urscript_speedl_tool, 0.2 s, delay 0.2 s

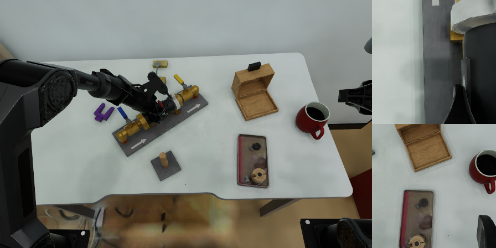R 305 362 248, -1 83 55, 100 4 -5, 12. L -114 663 420, 38 89 26, 58 0 -81, 50. Camera 728, -3 87 48, 100 3 0

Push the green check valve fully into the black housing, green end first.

speedl(in_tool([0.000, 0.000, 0.000, 0.00, 0.00, 0.00]), a=5) # right
rq_move(226) # right
speedl(in_tool([0.002, -0.007, 0.000, 0.00, 0.00, 0.00]), a=5) # left
rq_move(232) # left
